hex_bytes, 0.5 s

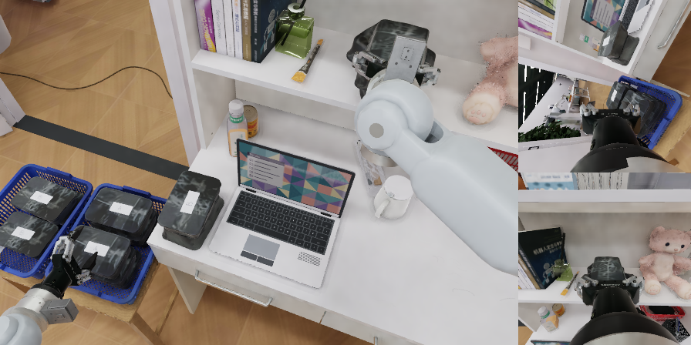R 258 507 613, 30 38 87, 95 0 -33, 101. L -417 919 430, 14 42 90, 21 87 -44, 81. Camera 1003, 0 82 57, 100 0 0

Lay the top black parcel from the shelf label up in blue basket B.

6CB8254898008008006A39AA62888F7DF9FF644312
